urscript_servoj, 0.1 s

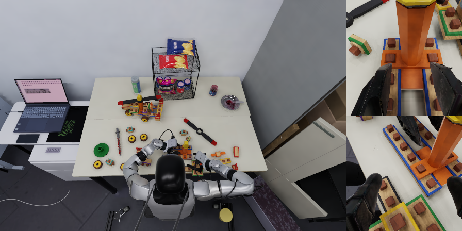R joints -6 -98 42 -32 58 -9 16, 205 -127 88, 40 71 -57, 87 -49 0, 69. L joints -50 33 -48 7 -28 20 -47, 283 -52 60, 2 -86 -50, -100 -1 -2, 42. Camera -157 8 1169, 53 -2 -85, -1 -100 2
servoj([-0.1132, -1.7075, 0.7340, -0.5645, 1.0166, -0.1549, 0.2797]) # right
rq_move(43) # right
servoj([-0.8687, 0.5816, -0.8453, 0.1268, -0.4929, 0.3492, -0.8272]) # left
rq_move(127) # left

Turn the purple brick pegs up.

rq_move(41) # right
servoj([-0.8669, 0.7135, -0.8195, 0.0230, -0.5082, 0.3381, -0.9064]) # left
rq_move(129) # left
